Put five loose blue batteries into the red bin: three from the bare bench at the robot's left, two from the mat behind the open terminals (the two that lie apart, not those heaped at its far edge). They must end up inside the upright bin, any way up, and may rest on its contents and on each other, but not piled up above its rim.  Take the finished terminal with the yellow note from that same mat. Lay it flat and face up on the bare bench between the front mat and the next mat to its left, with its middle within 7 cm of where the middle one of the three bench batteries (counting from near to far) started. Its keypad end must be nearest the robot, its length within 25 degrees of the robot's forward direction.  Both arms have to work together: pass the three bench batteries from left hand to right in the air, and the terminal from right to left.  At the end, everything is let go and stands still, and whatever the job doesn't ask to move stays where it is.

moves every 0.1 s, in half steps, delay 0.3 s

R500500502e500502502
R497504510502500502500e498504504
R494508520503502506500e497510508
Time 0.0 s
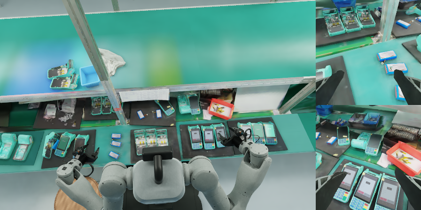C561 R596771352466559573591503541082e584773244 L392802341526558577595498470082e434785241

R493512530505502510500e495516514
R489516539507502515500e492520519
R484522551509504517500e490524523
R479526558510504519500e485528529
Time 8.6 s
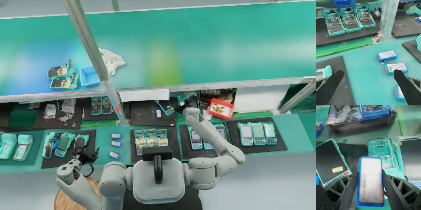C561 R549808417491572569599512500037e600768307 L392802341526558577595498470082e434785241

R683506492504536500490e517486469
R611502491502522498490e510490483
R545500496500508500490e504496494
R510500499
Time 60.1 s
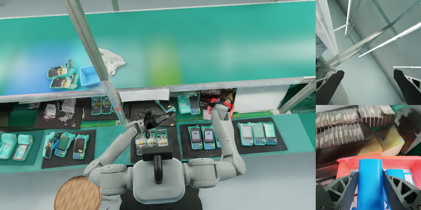C561 R613813420530570565591500459036e599773299 L520738366587455519472422444082e409783296

R502522498
R500512500500498500514
R502504500500500500508
R502502498
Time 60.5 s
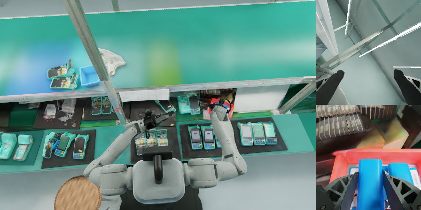C561 R613818420529571564591500459036e600772298 L520738366587455519472422444082e409783296

hold
hold
hold
hold
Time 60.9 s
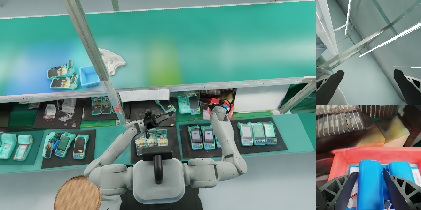C561 R613819420529570565591500459044e600772298 L520738366587455519472422444082e409783296

R497484494
R493466487
R484452473500498500538
R474452458500498500538
R473464462502500500524
R478474470502500500506e520480476
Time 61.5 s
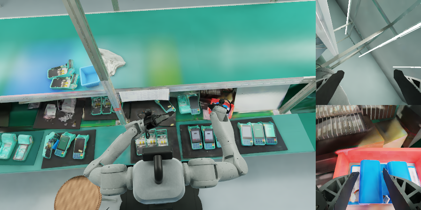C561 R611815418529571564591500459051e601771297 L520738366587455519472422444082e409783296

R489486483e519478488
R499494494
hold
hold
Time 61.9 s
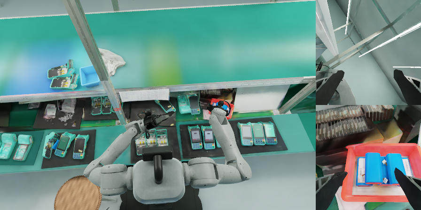C561 R607808411529571565591501459081e604769291 L520738366587455519472422444082e409783296

hold
L494506503502498502500e494498496
L477520510505492508500e483490489
L454538518511486517500e466480477
L434556520518482526500e451470468
L416570521523480534500e439456459
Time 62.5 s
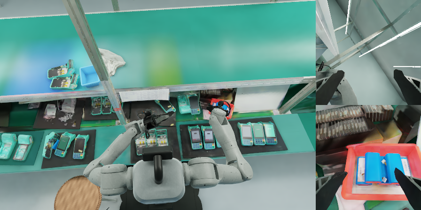C561 R607808410529571565591500459081e604768291 L519740367588457519474422443082e408782295

L400582518526480544500e432442454
L389590511531484555500e428426452
L384594498533492563500e428410454
L379594488532498571500e431394460
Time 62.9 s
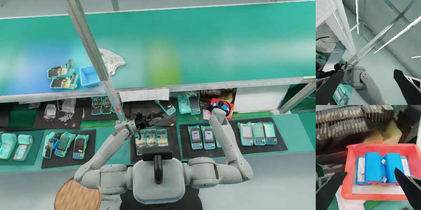C561 R607808410529571565591500459081e604768291 L505751370593472525497429430082e398775289

L375592477532508577500e439382467
L374588467529518581500e450372478
L373580465525524584500e463366489
L373568461519532586500e476366502
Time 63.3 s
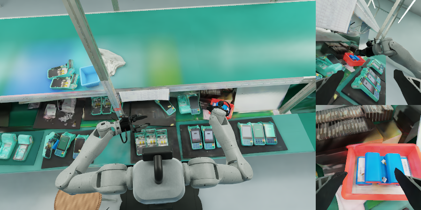C561 R607808410529571565591500459081e604768291 L481770369596511526528456415082e384756281

L377554461515538584500e489370517
L382540468509540579500e502380528
L389520479506540573500e511394533
L405508486503540564500e517408540
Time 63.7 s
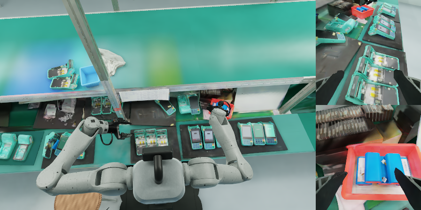C561 R607808410529571565591500459081e604768291 L455786361577562514525490404082e377730280

L418502491499534556500e521422540
L436496499500528546500e521438534
L456492502499522534500e518456528
L478494500498514518500e511476517
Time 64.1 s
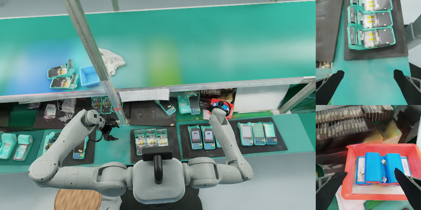C561 R607808410529571565591500459081e604768291 L433790357539592500498501400082e379709286

L492498501499506506500e503492506
hold
hold
hold
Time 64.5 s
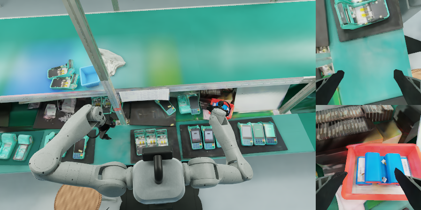C561 R607808410529571565591500459081e604768291 L425788357519598496485499401082e382701290

hold
R496502504e500500502
R479504510500494502500e499500508
R456504522502488504500e497500516
R435506531503484506500e496500524
R415508537503480508500e493500532
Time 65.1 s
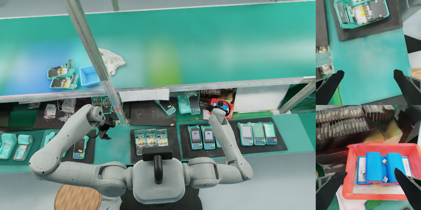C561 R605808411528571565592501460081e604768291 L425788357519598496485499401082e382701291

R398508541503476508500e491500539
R384506544503474508500e490498545
R372504541503470508500e490494549
R364502537505466508500e490490551
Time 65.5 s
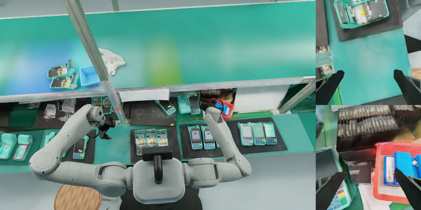C561 R590810417516571569596506472081e604768296 L425788357519598496485499401082e382701291

R363500530505464506500e489486553
R363500524504464504500e489480557
R368498517504464502500e489476557
R379500510502464500500e489472555
